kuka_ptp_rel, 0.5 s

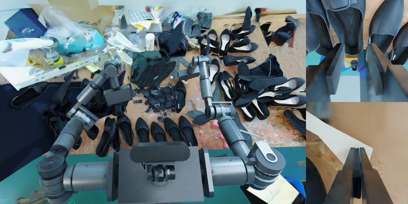R joints 154 -96 -82 -31 -9 88 -11, 648 -239 16, 11 2 -99, 21 -98 1, 0. L joints -135 -87 137 -85 -75 123 -84, 375 197 158, -57 -13 -81, 23 -97 0, 22. Camera -9 10 1243, 37 0 -93, -4 -100 -2

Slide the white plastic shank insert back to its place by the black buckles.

R: PTP_REL {A1 -1.58, A2 -0.01, A3 -0.26, A4 -3.18, A5 0.20, A6 1.57, A7 -0.38}
L: GRIP(21.7)
